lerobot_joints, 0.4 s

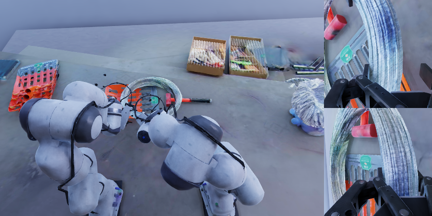R joints -67 -31 114 -141 -74 164 38, 426 8 91, 73 -17 -66, -68 -3 -74, 48. L joints -77 4 63 -153 -98 150 23, 437 159 95, 33 -53 -78, -69 43 -58, 80. Camera -188 -17 1093, 56 -1 -83, -4 -100 -2
{"right_j1.pos": -67.4, "right_j2.pos": -31.0, "right_j3.pos": 113.8, "right_j4.pos": -141.3, "right_j5.pos": -74.4, "right_j6.pos": 163.9, "right_j7.pos": 37.7, "right_grip.pos": 55, "left_j1.pos": -77.0, "left_j2.pos": 4.2, "left_j3.pos": 63.4, "left_j4.pos": -152.6, "left_j5.pos": -98.2, "left_j6.pos": 150.3, "left_j7.pos": 22.7, "left_grip.pos": 90}

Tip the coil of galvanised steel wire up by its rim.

{"right_j1.pos": -66.9, "right_j2.pos": -30.1, "right_j3.pos": 113.1, "right_j4.pos": -141.4, "right_j5.pos": -74.3, "right_j6.pos": 163.3, "right_j7.pos": 37.2, "right_grip.pos": 11, "left_j1.pos": -71.9, "left_j2.pos": 11.6, "left_j3.pos": 62.6, "left_j4.pos": -152.4, "left_j5.pos": -109.4, "left_j6.pos": 132.0, "left_j7.pos": 36.8, "left_grip.pos": 90}
